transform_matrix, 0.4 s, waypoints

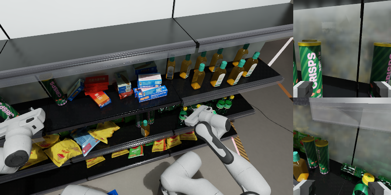R 347 -473 319, 79 36 -50, 43 -90 3, 64. L 399 466 616, 95 24 -17, 25 -97 2, 77. Camera -205 -1 1248, 63 -18 -75, -28 -96 -1
right matrix: 0.440 0.434 0.786 0.347 0.238 -0.900 0.364 -0.473 0.866 0.027 -0.500 0.319; gripper: 0.064
left matrix: 0.163 0.249 0.955 0.399 0.061 -0.968 0.242 0.466 0.985 0.019 -0.173 0.616; gripper: 0.077

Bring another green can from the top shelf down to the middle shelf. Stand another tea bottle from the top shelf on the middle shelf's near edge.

right matrix: 0.479 0.296 0.826 0.311 0.148 -0.955 0.256 -0.492 0.865 0.000 -0.502 0.367; gripper: 0.066
left matrix: 0.194 0.258 0.946 0.411 0.052 -0.966 0.253 0.501 0.980 0.000 -0.201 0.623; gripper: 0.078
